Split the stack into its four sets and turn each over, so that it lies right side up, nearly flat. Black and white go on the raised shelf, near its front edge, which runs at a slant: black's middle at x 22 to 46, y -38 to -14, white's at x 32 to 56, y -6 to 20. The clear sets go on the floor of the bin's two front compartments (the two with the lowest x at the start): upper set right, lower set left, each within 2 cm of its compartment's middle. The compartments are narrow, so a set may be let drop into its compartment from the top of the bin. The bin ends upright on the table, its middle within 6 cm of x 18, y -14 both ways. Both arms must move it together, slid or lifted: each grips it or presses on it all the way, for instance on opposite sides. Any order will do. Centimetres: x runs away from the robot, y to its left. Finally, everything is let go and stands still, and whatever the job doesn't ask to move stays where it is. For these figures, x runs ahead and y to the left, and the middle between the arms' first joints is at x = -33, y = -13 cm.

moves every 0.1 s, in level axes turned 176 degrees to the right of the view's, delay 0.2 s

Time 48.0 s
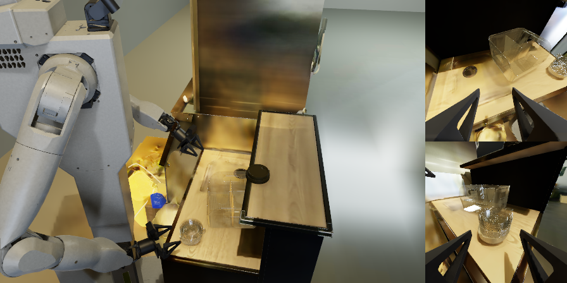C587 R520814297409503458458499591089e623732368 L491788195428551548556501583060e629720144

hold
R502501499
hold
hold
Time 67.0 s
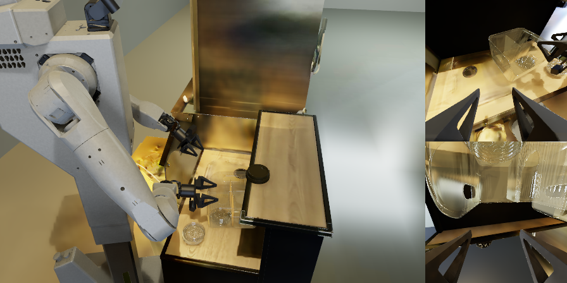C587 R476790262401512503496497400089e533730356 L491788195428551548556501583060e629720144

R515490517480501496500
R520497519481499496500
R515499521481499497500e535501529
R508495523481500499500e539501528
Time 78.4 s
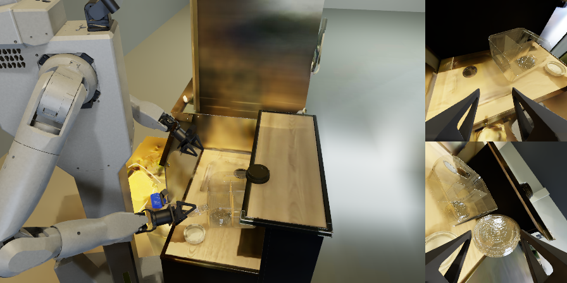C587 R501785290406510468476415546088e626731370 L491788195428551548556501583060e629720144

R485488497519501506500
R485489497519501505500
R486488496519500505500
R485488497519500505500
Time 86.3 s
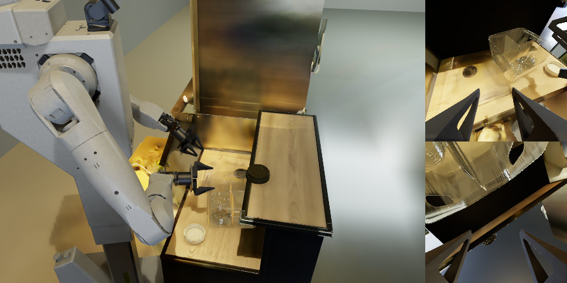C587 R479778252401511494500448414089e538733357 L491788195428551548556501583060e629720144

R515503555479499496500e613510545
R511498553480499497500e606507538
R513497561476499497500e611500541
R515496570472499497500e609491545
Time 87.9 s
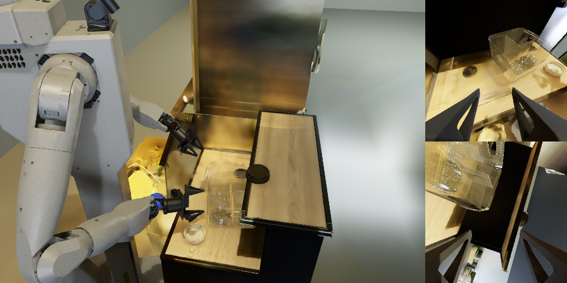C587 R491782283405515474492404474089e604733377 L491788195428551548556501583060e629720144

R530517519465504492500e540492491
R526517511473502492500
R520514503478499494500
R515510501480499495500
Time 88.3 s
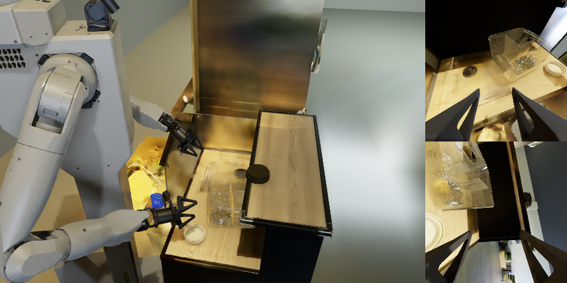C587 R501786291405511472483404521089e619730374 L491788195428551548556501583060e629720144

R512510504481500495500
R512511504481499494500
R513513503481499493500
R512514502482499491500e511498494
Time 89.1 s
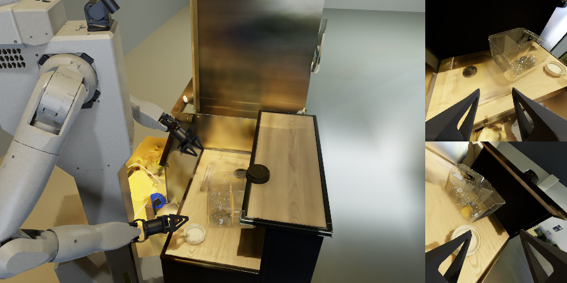C587 R510796293407512465466434567089e627729371 L491788195428551548556501583060e629720144

R505516500484501488500
R505516500484501488500
R505515500484502488500
R504517500485502489500
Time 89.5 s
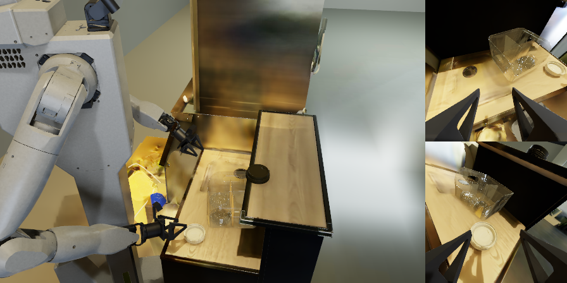C587 R513803292410520462457459581089e628729370 L491788195428551548556501583060e629720144

R502517500486503490500
R500513500490502493500
R498508499493501496500
R497506499494501498500
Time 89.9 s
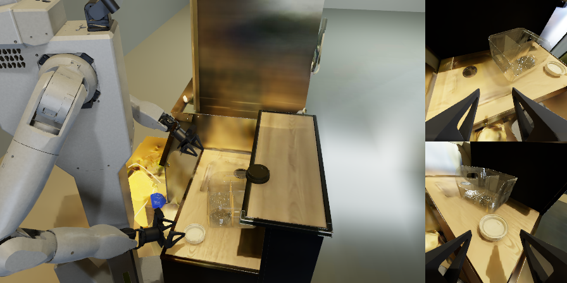C587 R516811293412527460455484588089e629729369 L491788195428551548556501583060e629720144

R496507500495502498500
R496506499495501498500
R497505498495501498500
R496505499495501498500
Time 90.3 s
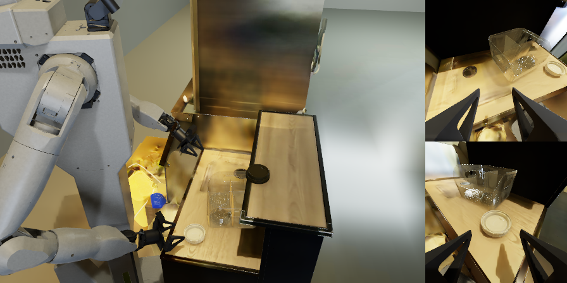C587 R516815293413529460456493590089e628731367 L491788195428551548556501583060e629720144

R497505499495501498500
R497502500
R497499500
R497498499
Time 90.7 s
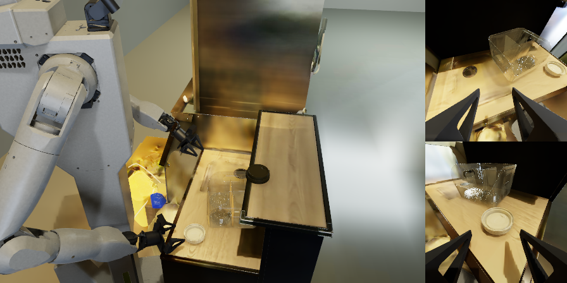C587 R516818293413530460458500591089e628731366 L491788195428551548556501583060e629720144

R497498499
R497498499
R498499500
hold
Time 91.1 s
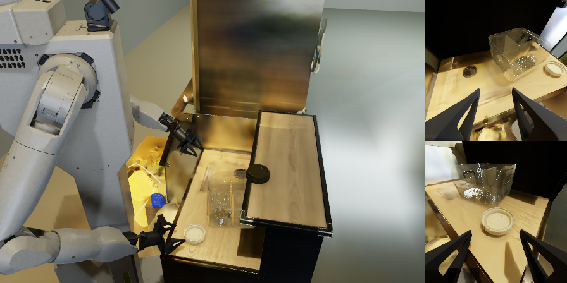C587 R516818292413529459458500591089e627732366 L491788195428551548556501583060e629720144

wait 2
R492507498
R485514495
R487511496
R486507495
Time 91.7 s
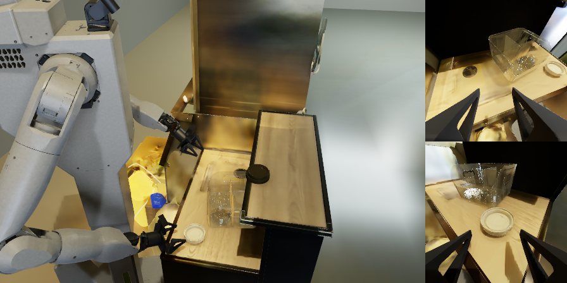C587 R514820292413529459457500590089e626733365 L491788195428551548556501583060e629720144

R488509495
R489513496
R493507496
R491501496
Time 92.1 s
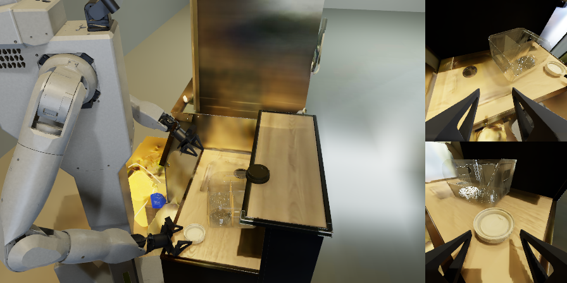C587 R509824291413529460458500591089e622736361 L491788195428551548556501583060e629720144

R492502496
R493503496
R493502496
R494502496
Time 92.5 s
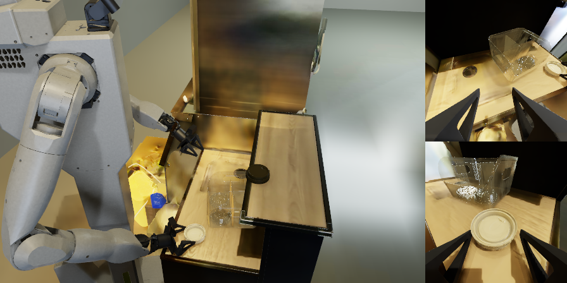C587 R505825290413528460458500591089e620738359 L491788195428551548556501583060e629720144

R494503496
R495503497
R497502498
hold
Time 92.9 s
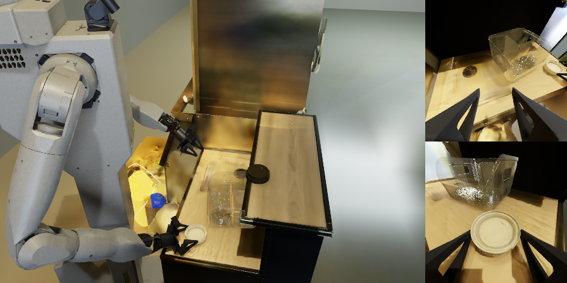C587 R503825289413527460458500591089e618740358 L491788195428551548556501583060e629720144

R502501499
R502501499
R502501499
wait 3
R500500500500500500495
R500500500500500500495
R500500500500500500494
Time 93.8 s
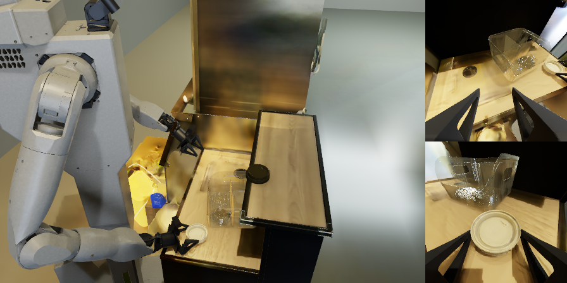C587 R502825288413528460458500591089e617740357 L491788195428551548556501583060e629720144

R500500500500500500495
R500500500500500500495
R500500500500500500507
hold
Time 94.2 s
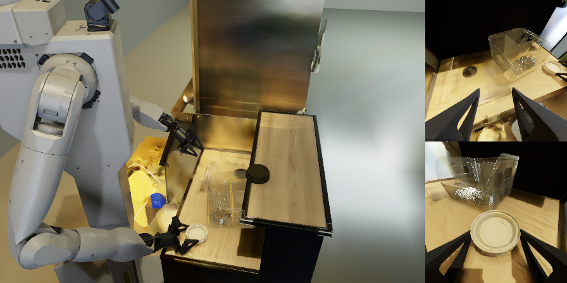C587 R502825288413528460458500591088e617740357 L491788195428551548556501583060e629720144

R500497500
R500494500
R500486501
R500479501
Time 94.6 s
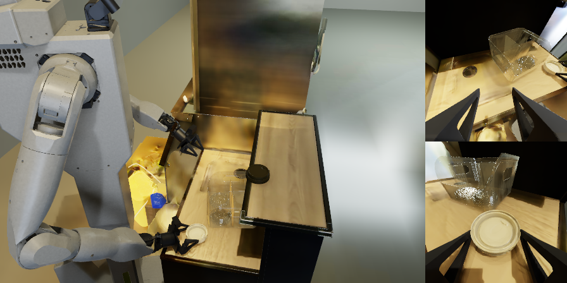C587 R502825288413528459458500591088e618740358 L491788195428551548556501583060e629720144

R501486502
R501495504
R500500503
R500500503
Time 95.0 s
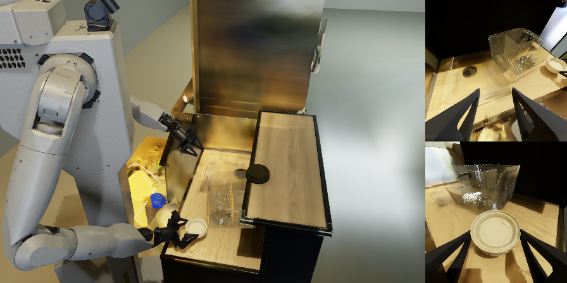C587 R502819286413527458457501590088e619738360 L491788195428551548556501583060e629720144

R500501503
R500501503
R500500503
hold
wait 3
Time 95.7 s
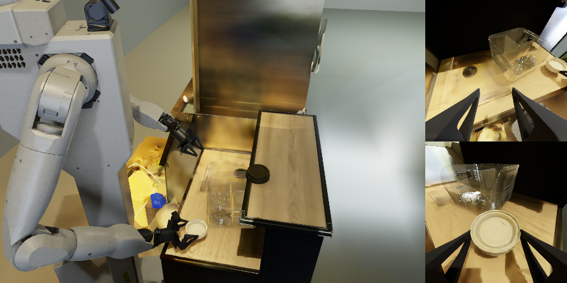C587 R502819287413528459457501590088e619738360 L491788195428551548556501583060e629720144

R502492502504499503500
R504484504507498505500
R508472506511496508500
R509465509515495510500
R508464508517496511500
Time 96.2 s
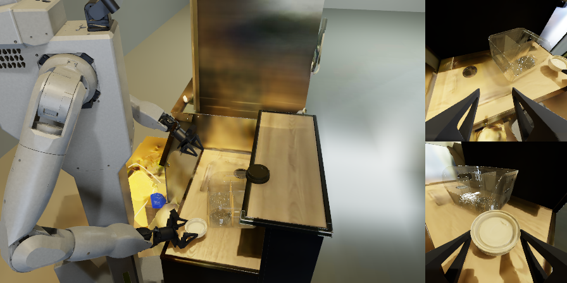C587 R503815289412526460457492590088e621736363 L491788195428551548556501583060e629720144

R506466506517497510500
R503469503517497510500
R501470501516497511500
R499472501517498510500
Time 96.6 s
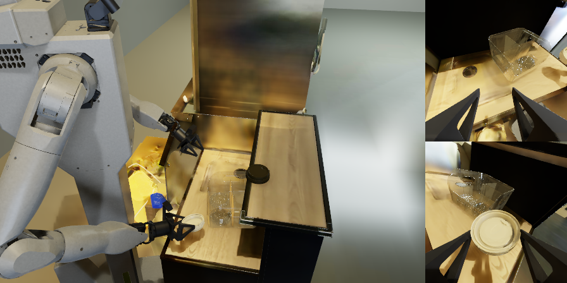C587 R505802292410523462456465583088e624731371 L491788195428551548556501583060e629720144

R498473500517498510500
R495472498517499510500
R492474497518499509500e500498503
R488473495518499509500
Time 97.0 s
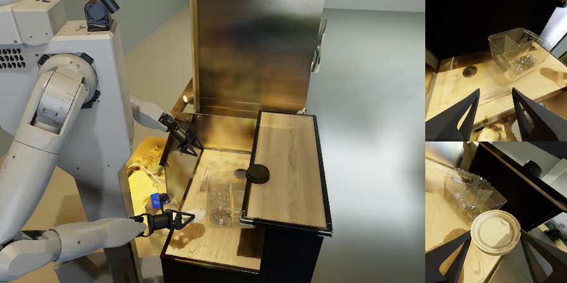C587 R504790292408518465462440570088e624728375 L491788195428551548556501583060e629720144

R486473493517499509500
R483473493518500508500
R479472493519500508500
R478470491518500509500
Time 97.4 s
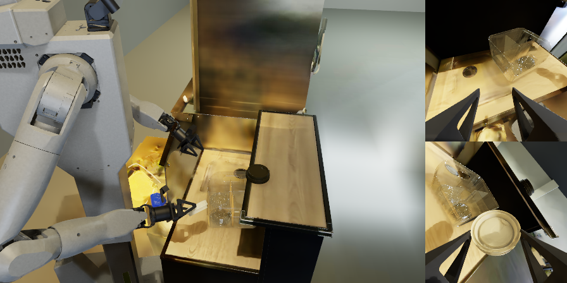C587 R501781291406516469469420551088e623728376 L491788195428551548556501583060e629720144

R478471491518499508500
R478472492519500508500
R478471493519500508500
R477471493518500508500
